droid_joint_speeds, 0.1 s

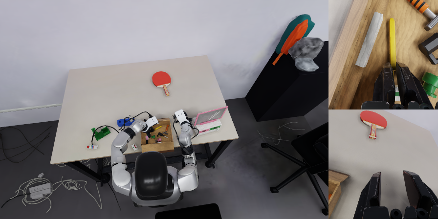R joints -32 -18 0 -11 -22 63 27, 416 -168 127, 92 6 -38, 20 -91 35, 30. L joints -76 25 -82 44 -56 39 -36, 368 17 17, 22 -45 -87, -91 -42 -1, 7. Camera -134 -40 1051, 54 -2 -84, -5 -100 -1

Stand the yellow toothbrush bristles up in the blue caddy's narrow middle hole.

[0.00, 0.00, 0.00, 0.00, 0.00, 0.00, 0.00, 0.64, -0.11, 0.01, 0.01, -0.04, -0.05, 0.13, -0.08, 1.00]
